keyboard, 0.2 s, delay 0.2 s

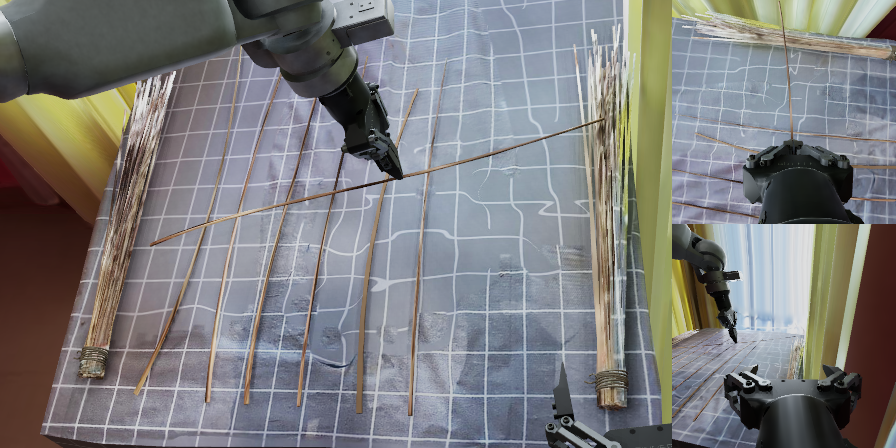R 65 692 301, -1 25 97, 100 -2 1, 102. L -135 776 593, 21 98 -6, -3 -5 -100, 2. Camera 869, -22 80 55, 97 26 0

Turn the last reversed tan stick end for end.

L> d12 r1 w6 k1 q15 l1 x2
